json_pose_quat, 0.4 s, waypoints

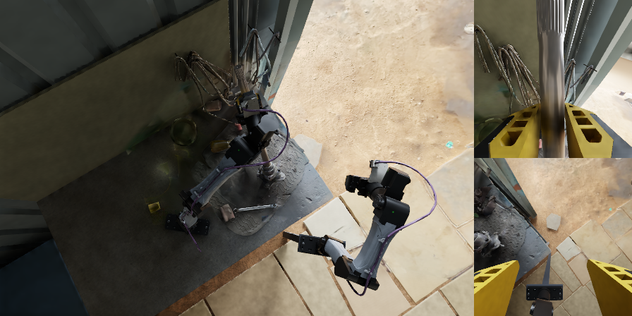R 268 -350 312, 47 -1 -88, 2 -100 2, 93. L 467 121 444, 91 37 -18, 40 -90 16, 28. Camera 60 90 1340, 21 3 -98, 16 -99 0
{"right": {"position": [0.268, -0.350, 0.312], "rotation": [0.006, 0.970, 0.012, 0.242], "gripper": 0.093}, "left": {"position": [0.467, 0.121, 0.444], "rotation": [0.071, -0.738, -0.209, -0.638], "gripper": 0.028}}

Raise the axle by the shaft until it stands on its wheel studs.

{"left": {"position": [0.452, 0.080, 0.489], "rotation": [0.035, -0.709, -0.156, -0.686], "gripper": 0.000}}
